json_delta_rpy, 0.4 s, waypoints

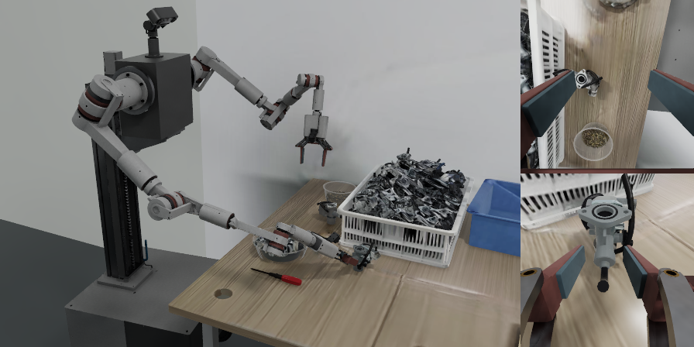R 840 -205 53, 53 63 -57, 77 -64 0, 46. L 632 132 243, -1 -20 -98, -100 3 1, 77. Base. Head 0 54. Camera 1039 -1707 892, -30 89 -34, 95 32 0

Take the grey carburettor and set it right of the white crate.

{"right": {"position": {"x": -27.1, "y": -27.0, "z": 30.7}, "rotation": {"roll": 0.2, "pitch": 0.2, "yaw": 0.3}}, "left": {"position": {"x": -0.1, "y": 0.1, "z": -0.1}, "grip": 1.00}, "head": {"pan": 0.0, "tilt": -0.1}}
